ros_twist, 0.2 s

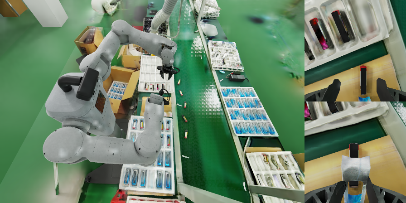R 377 239 84, 23 57 -79, 93 -37 0, 24. L 405 360 197, 0 1 -100, 93 -38 0, 40. Camera 307 -283 917, -1 52 -86, 100 0 -1

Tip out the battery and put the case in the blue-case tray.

right_twist: {linear: {x: -0.024, y: -0.067, z: 0.116}, angular: {x: -0.26, y: 0.10, z: 0.00}}
right_gripper: {position: 0.013}
left_twist: {linear: {x: 0.000, y: 0.000, z: 0.000}, angular: {x: 0.00, y: 0.00, z: 0.00}}
left_gripper: {position: 0.040}
